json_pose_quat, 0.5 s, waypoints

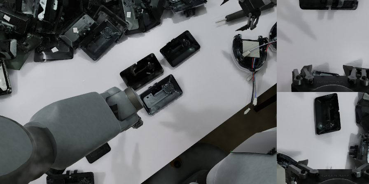R 434 -353 143, 33 24 -91, 94 0 34, 102. L 360 113 84, 15 -21 -97, 99 -1 15, 71. Camera 162 222 947, 27 -18 -95, -57 -82 0
{"right": {"position": [0.434, -0.353, 0.143], "rotation": [0.038, 0.678, 0.705, 0.206], "gripper": 0.102}, "left": {"position": [0.360, 0.113, 0.084], "rotation": [0.126, 0.712, 0.691, -0.019], "gripper": 0.071}}

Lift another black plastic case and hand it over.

{"right": {"rotation": [0.039, 0.678, 0.705, 0.207]}, "left": {"position": [0.382, 0.271, 0.078], "rotation": [0.043, 0.709, 0.701, -0.055], "gripper": 0.070}}
